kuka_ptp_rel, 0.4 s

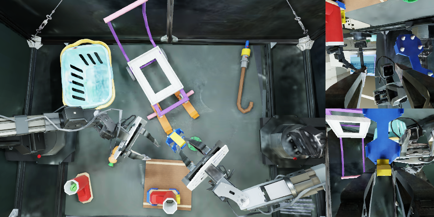R joints 24 -4 23 -61 61 -82, -11 -43 249, 57 60 -56, -71 70 3, 22. L joints 14 -2 47 76 -41 130, -37 53 176, -46 -78 -42, 86 -50 0, 41. Camera 3 7 866, 15 2 -99, 1 -100 -1

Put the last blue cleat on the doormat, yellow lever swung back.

R: PTP_REL {A1 3.58, A2 3.51, A3 1.92, A4 -9.03, A5 -3.22, A6 6.65}
R: GRIP(0.0)
L: GRIP(40.7)
